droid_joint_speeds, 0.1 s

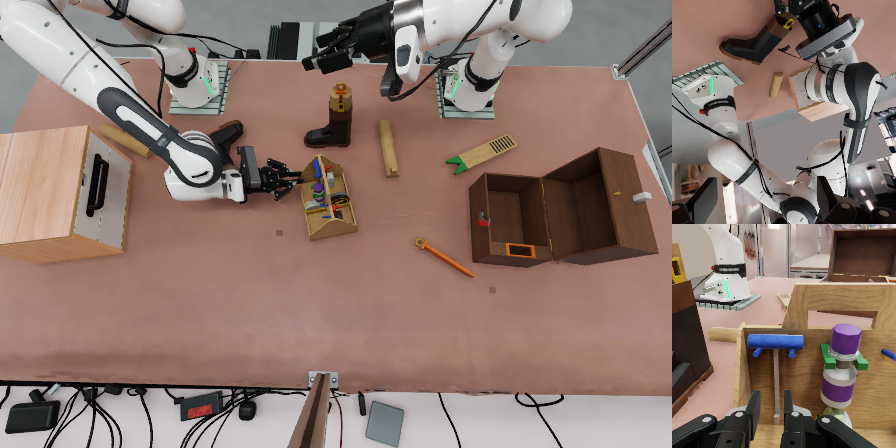R joints -21 41 49 -125 66 136 -144, 409 -91 122, -27 90 -34, 96 28 -2, 24. L joints -35 -11 -9 -122 -75 129 -69, 329 -25 495, -15 -89 -44, 94 -27 23, 83. Camera 836 32 936, -32 -1 -95, -2 100 0

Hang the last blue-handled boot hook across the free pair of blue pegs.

[0.00, -0.01, -0.01, 0.00, 0.00, -0.02, 0.00, 0.73, 0.01, 0.03, -0.10, 0.31, 0.89, -0.31, -0.46, 0.08]
